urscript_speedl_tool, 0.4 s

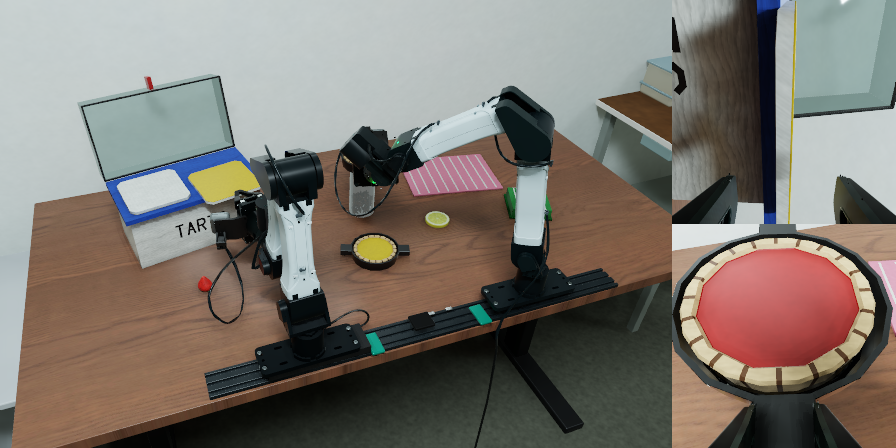R 82 745 1185, -10 50 86, 99 0 11, 26. L -215 766 1080, -51 3 86, -1 -100 2, 46. Camera 922, 0 61 79, 100 0 0

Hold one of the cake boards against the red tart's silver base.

speedl(in_tool([-0.100, -0.002, 0.044, 0.00, -0.03, -0.02]), a=5) # right
rq_move(225) # right
speedl(in_tool([0.000, 0.002, 0.004, 0.00, 0.00, 0.00]), a=5) # left
rq_move(128) # left
